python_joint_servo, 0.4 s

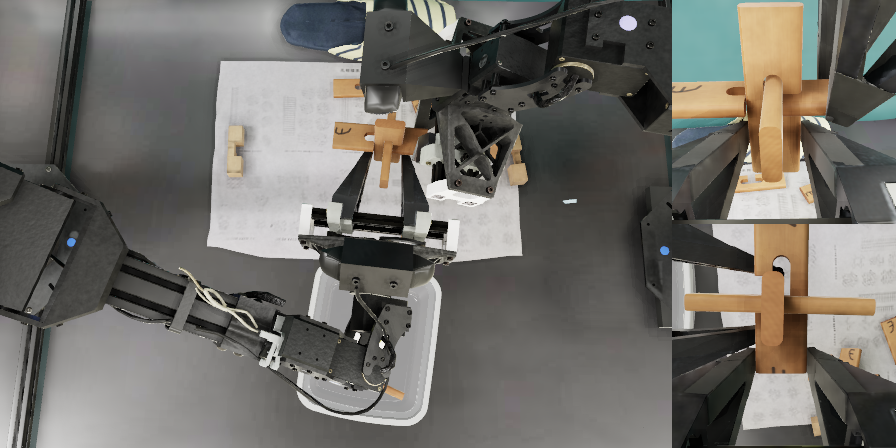R joints -11 -3 5 3 66 -7, 67 -51 248, 2 37 -93, 100 -7 0, 27. L joints -18 35 -8 84 101 -119, 55 -19 220, 100 -9 0, -9 -100 3, 27. Camera -141 14 790, 22 3 -98, 3 -100 -2
right.servo_j([-0.186, -0.055, 0.087, 0.051, 1.160, -0.120])
right.gripper.move(0.027)
left.servo_j([-0.320, 0.615, -0.141, 1.458, 1.767, -2.081])
left.gripper.move(0.027)

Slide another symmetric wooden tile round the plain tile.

right.servo_j([-0.203, -0.051, 0.085, 0.038, 1.172, -0.116])
right.gripper.move(0.000)
left.servo_j([-0.325, 0.615, -0.143, 1.456, 1.771, -2.080])
left.gripper.move(0.000)
